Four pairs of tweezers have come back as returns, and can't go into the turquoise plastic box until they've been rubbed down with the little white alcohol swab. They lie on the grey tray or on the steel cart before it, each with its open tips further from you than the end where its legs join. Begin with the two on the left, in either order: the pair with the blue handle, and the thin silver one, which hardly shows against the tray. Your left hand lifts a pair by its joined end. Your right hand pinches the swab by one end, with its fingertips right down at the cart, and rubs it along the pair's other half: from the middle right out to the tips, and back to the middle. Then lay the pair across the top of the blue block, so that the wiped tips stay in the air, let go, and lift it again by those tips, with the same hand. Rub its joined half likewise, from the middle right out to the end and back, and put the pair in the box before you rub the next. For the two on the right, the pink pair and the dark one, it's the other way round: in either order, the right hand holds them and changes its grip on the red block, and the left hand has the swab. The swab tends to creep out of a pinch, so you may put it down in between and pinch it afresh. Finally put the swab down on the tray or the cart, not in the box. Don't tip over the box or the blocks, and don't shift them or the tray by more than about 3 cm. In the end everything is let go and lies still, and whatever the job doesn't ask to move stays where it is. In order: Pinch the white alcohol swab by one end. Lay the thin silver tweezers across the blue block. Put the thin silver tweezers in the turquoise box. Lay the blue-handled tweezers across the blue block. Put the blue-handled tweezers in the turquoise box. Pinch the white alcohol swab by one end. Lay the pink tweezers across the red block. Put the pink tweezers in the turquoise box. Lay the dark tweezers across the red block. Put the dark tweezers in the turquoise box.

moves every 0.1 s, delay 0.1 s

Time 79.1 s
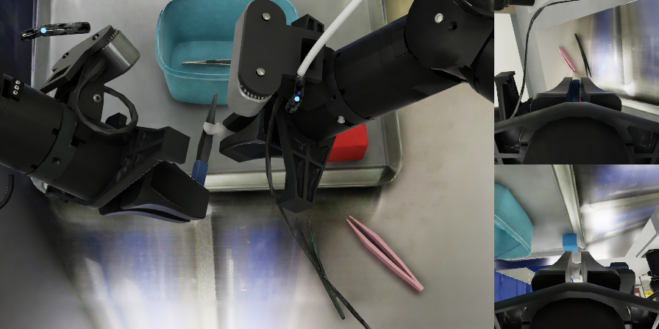C567 R497653321435576500491492401011 L493650306574566487435575510009

R497501486 L499501503
R497501488 L499501502
R497501488 L499500502
R497501488 L500500502
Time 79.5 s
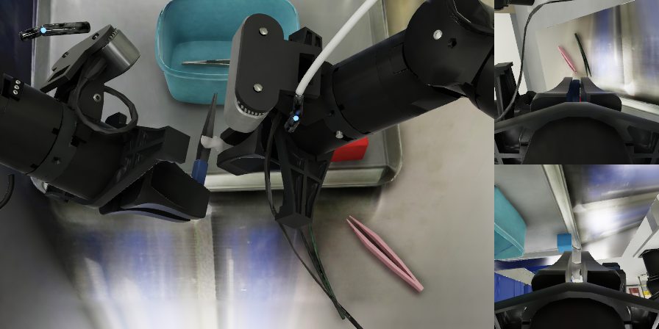C567 R497653318435576499491491401011 L493650306574566488435575510009

R497502488
R498502490
R499502493
R499502495
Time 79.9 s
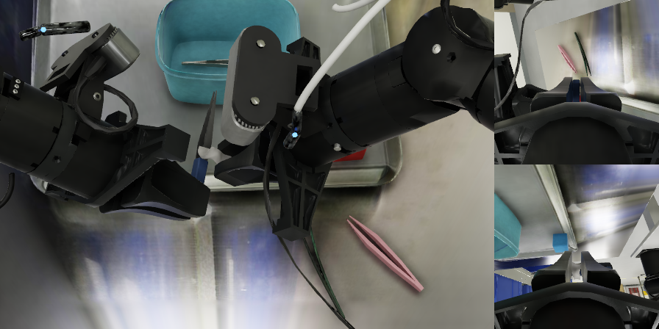C567 R496653316435576499491491401011 L493650306574566488435575510009

R499502496
R499502496
R500500500500500500500
hold
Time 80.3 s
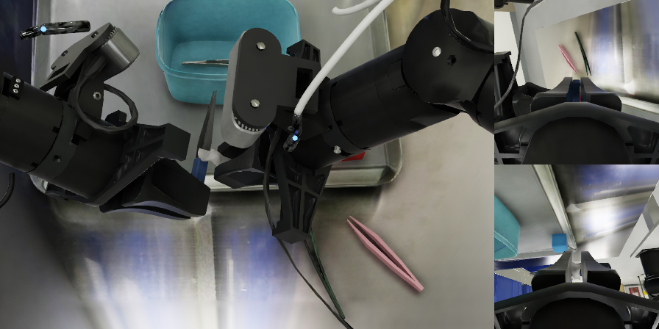C567 R496653316435576499491491401011 L493650306574566488435575509009

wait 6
R509493500
R518487501
R530485501 L496502501501500503491
R540487501 L493505502501499507491
R535493500 L492505502501499507491
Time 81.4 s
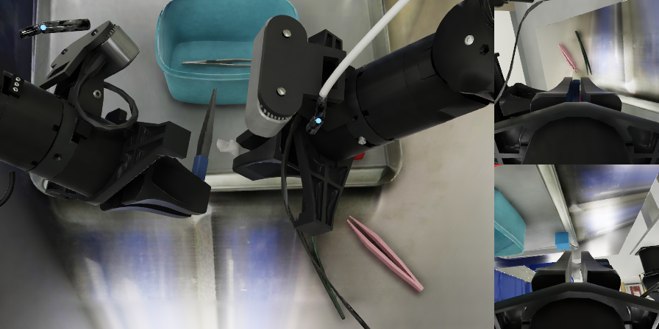C567 R500650316435576500490491401011 L493649307574566489435575509009

R529498498 L487508504501498513491
R524500497 L483511505502498518491
R517501496 L479513507502497522491
R510502496 L477514508502496524491
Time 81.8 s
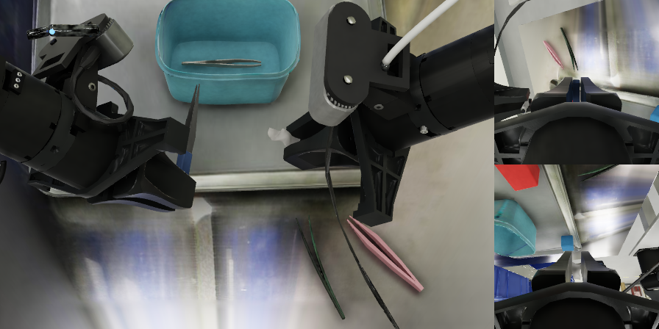C567 R511647318434575501490493401011 L489651309564576491425565508009

R504503496 L476514510503496524491
R503504496 L476514510503496524491
R503504496 L475515509503496525491
R503504496 L474516509503496526491
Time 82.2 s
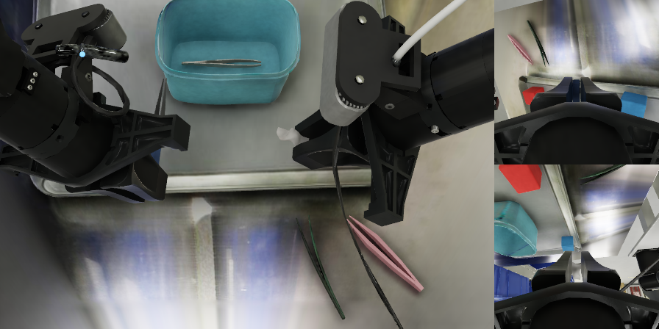C567 R512647317435576501490493401011 L483654311545589495411545506009

R502503497 L473518511503496526491
R501501498 L473519512503496526491
L480515510503497519491
L482515509503498516491
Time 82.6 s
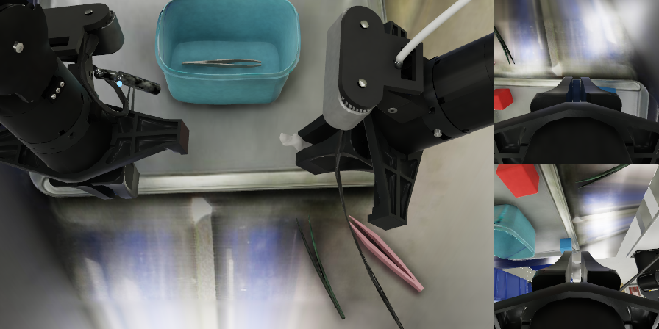C567 R512647317435576500490492401011 L476658313522598497403522503009

L483515509503499515491
L483515510503499515491
L484513509503500514491
L486512508504501511491
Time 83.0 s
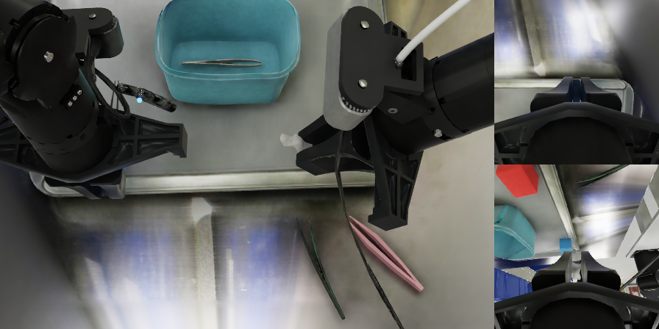C567 R512647317435576500491491401011 L474661314512599498401512500009

L488513507504501509491
L489514507503501509491
L489515507503501508491
L489514507503502508491
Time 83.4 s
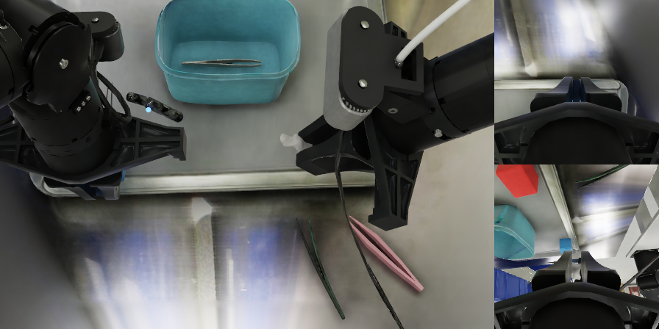C567 R512647316435576500491491401011 L472663315505600498400505499009

L490511506504502507491
L490509506504502506491
L491508506504502505491
L491507506503502505491
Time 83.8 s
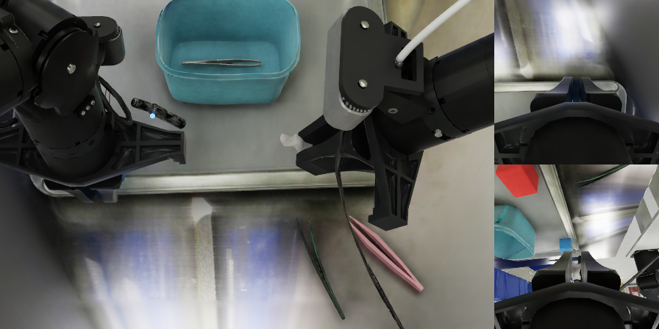C567 R512647316435576500491491401011 L471664315503600497400503499009

L491507506503502505491
L491507506503502505491
L492506505503502505491
L495504503502502503491
L497502502
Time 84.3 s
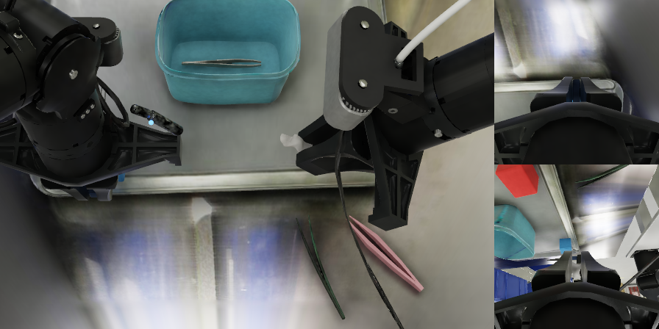C567 R512647316435576500491491401011 L470666316500600499400500500009

hold
hold
hold
hold
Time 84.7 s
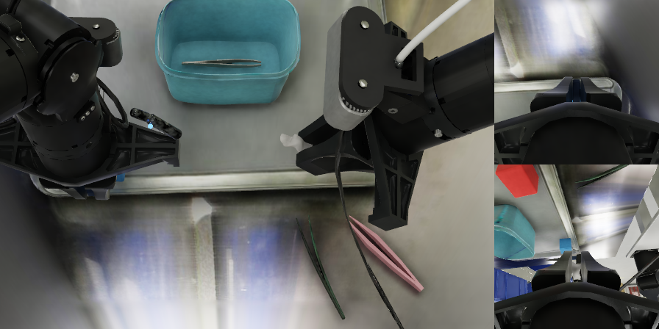C567 R512647316435576500491491401011 L469666316499600500400499500009

L500503500
L500506500
L500509500
L500509500
L501505501
L501502501
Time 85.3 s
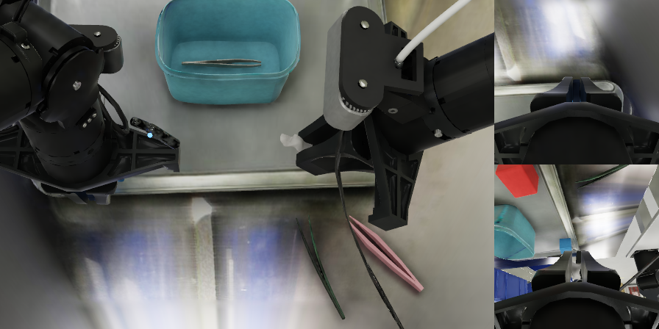C567 R512647316435576500491491401011 L469669316499600500400499500009

L500500500500500500523
L500500500500500500523
L500500500500500500517
hold
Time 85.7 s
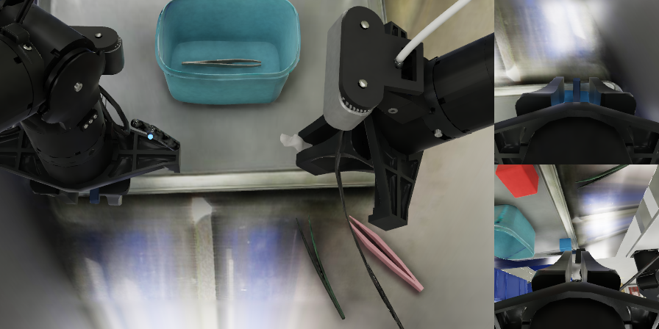C567 R512647316435576500491491401011 L469669316499600500400499500030

L500500500
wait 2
L500491507501500500500
L500483513502500500500
L501484527505500500500
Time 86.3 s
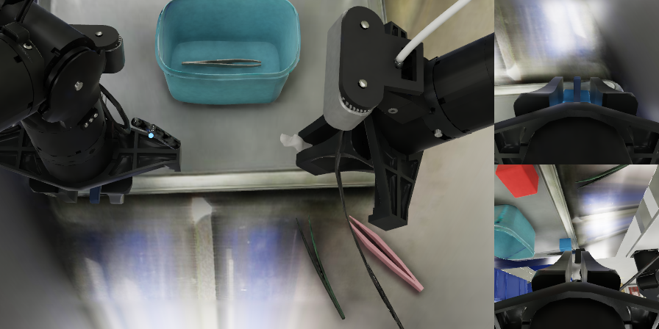C567 R512647316435576500491491401011 L470669317499600501400499501031

L499490535506500501500
L497496531505500501500
L497497529504500501500
L499496527505499500500
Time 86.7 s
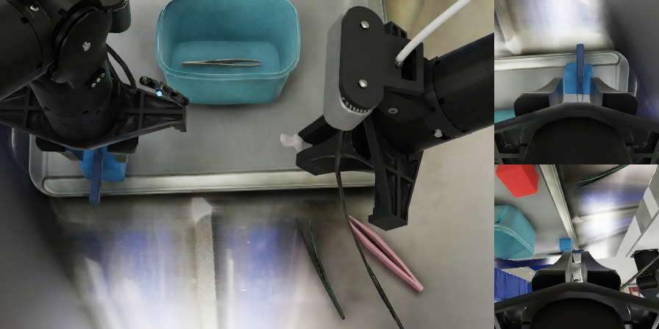C567 R512647316435576500491491401011 L470667326499600506400499502031

L499495527505499500500
L499495523505499499500
L498494519504500499500
L499493517504500499500
